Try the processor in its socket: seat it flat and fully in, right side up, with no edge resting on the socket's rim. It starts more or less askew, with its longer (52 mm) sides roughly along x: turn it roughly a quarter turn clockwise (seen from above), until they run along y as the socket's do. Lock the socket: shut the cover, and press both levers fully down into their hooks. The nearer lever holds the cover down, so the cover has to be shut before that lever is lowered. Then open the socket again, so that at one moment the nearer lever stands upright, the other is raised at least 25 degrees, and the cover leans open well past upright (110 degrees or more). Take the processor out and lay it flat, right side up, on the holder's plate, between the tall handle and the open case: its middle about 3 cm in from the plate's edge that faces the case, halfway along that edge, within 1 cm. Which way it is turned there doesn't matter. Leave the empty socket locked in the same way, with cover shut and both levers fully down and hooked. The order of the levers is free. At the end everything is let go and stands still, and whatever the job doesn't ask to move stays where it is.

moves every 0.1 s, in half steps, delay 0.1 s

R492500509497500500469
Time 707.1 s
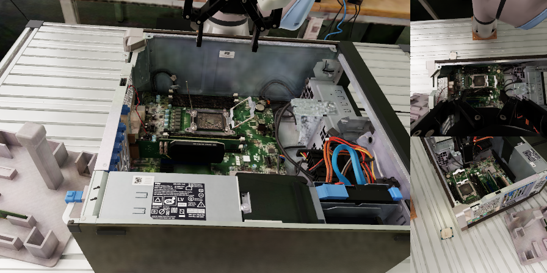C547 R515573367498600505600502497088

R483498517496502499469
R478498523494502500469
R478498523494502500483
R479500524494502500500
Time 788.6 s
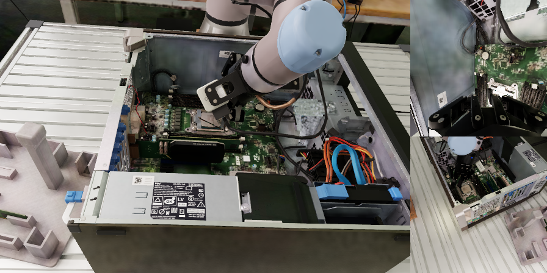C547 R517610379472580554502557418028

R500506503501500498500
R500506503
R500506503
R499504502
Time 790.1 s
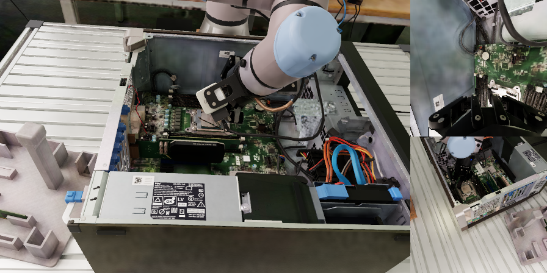C547 R517612380473579554502557418028

R500506503
R500504500
hold
hold
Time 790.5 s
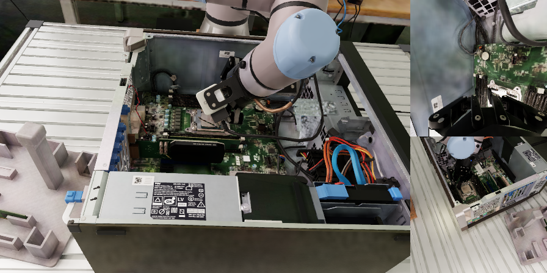C547 R517613380473579554502557418028

hold
hold
R500502500
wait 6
R500502503
hold
hold
hold
hold
hold
R500502503
hold
hold
hold
hold
hold
R502500504
hold
hold
hold
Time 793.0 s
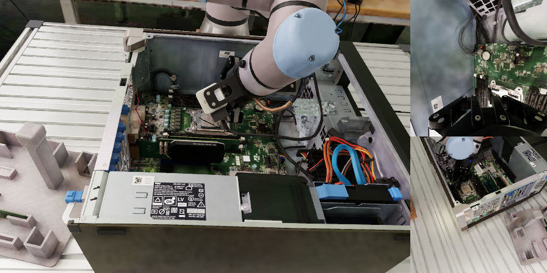C547 R516613381473579554502557418028

hold
hold
R500500503
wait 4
R502500501
R500502503
R500502503
R502500501
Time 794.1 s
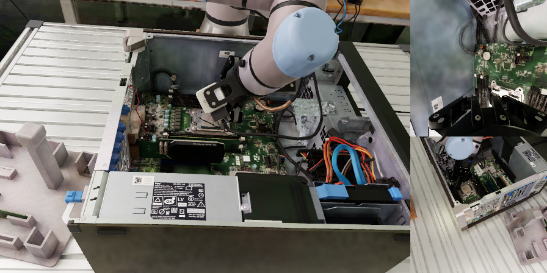C547 R516613381473579554502557418028

hold
hold
R502500501
R500500503
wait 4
R500498503
R500496503
R502494501
R502494501
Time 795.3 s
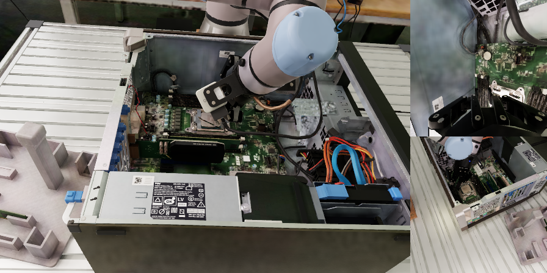C547 R516613382473579554502557418029

R501496498
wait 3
R500494497
R501488496
R501486496
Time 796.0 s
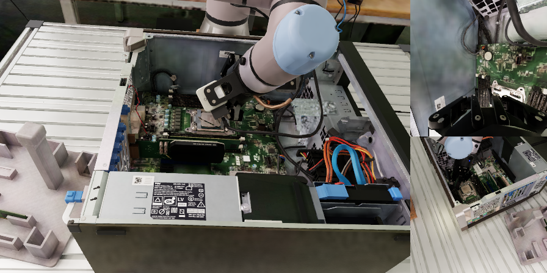C547 R517612382473579555502557418029

R501486496
R500490497
R500494497
hold
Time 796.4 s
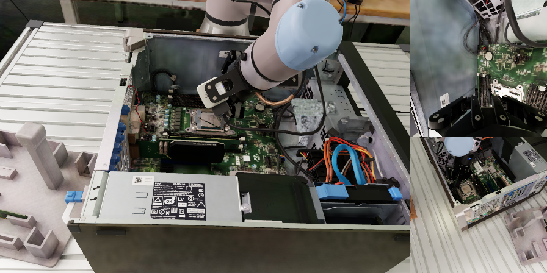C547 R517610381473579555502557418029

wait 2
R499496492487500502500
R499494483473498503500
R500494479463498503540
R500498476462498501540
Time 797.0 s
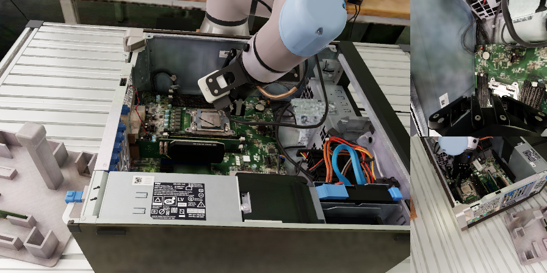C547 R517609379472584546502548413029

R499500473462500501540
R498502472461500503540
R499504473462500504528
R498504475463500503516
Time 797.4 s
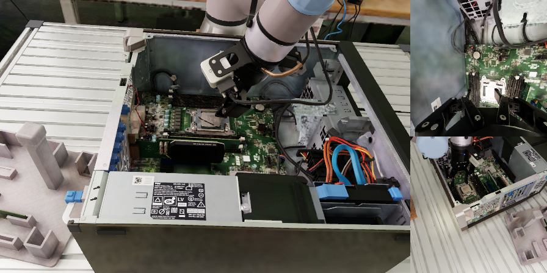C547 R516609373470593521501522403076

R499502483475500502500
R499502486477500502500
R500502484479500503500
R499504483476500503500
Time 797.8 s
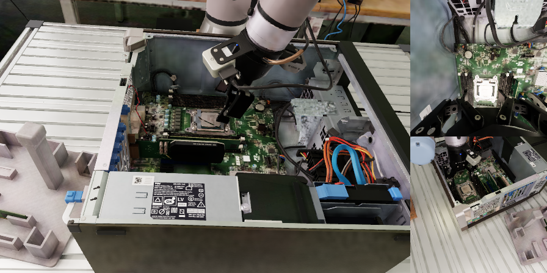C547 R516609370469595507501508400080

R499502483477498502500
R499504486477498502500
R499502486480500501500
R499502489482500503500
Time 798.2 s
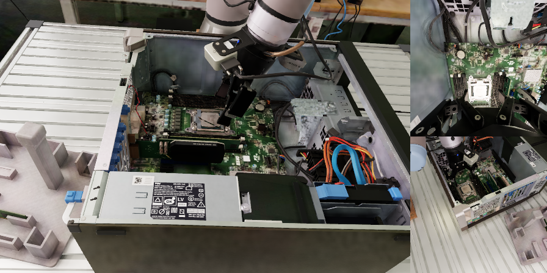C547 R516610367467594493502493400080

R499504492486500501500
R500508494489500501500
R498508496493500499500
R498508496494500500500
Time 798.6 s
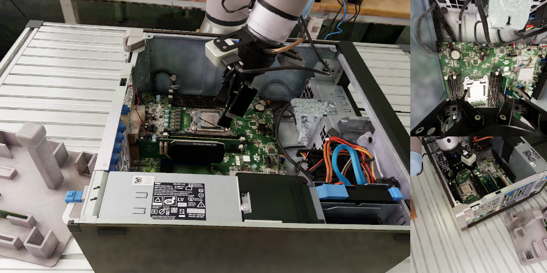C547 R516610365467593485502484401080

R500508497494500500500
R500506500
R499506502
R499506502
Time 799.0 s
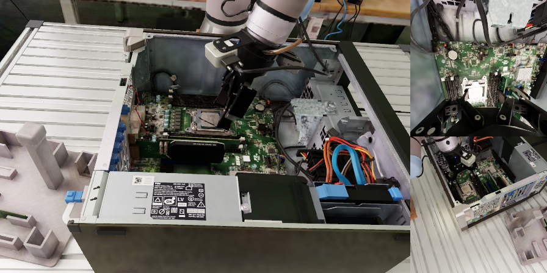C547 R516611364466592482502481402080

R499508502
R500508503
R500508503
R500506503
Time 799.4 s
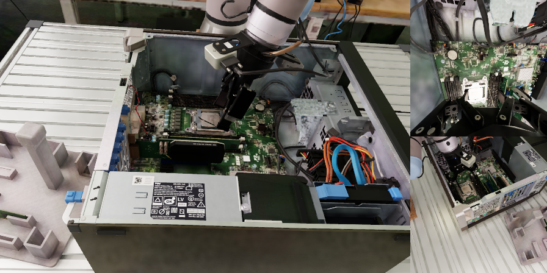C547 R516612364466592482502481402080

R500506503
R499506502
R500508500
R500508500
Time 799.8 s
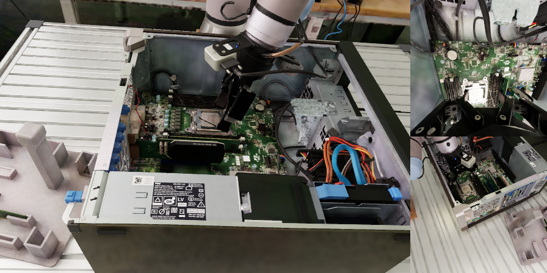C547 R516613364466592482502481402080

R500508503
R500506503
R500504503
hold
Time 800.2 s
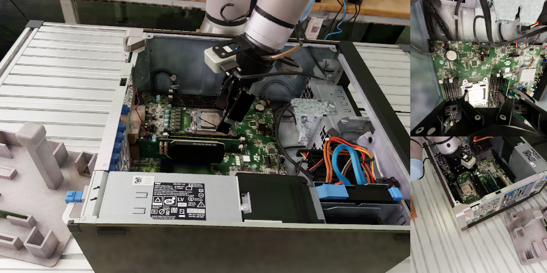C547 R516614364466592482502481402080

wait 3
R500504503
R500504503
R502506501
hold
hold
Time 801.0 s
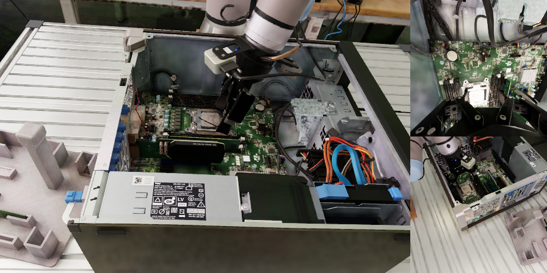C547 R516615364466592482502481402080

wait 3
R500502503
R499502502
R500500500
hold
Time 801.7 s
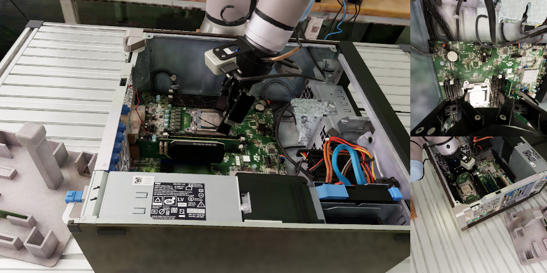C547 R516615365466592482502481402080

hold
R498500499
hold
hold
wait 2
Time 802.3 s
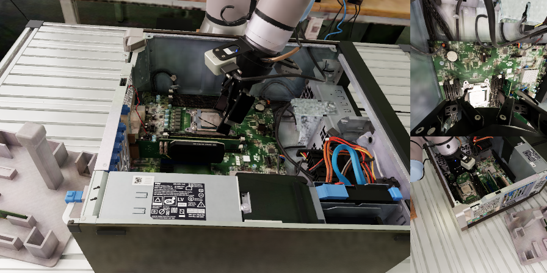C547 R516615365466592482502481402080

hold
R500502500
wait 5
R502500501
R502500504
R500500506
R500500506
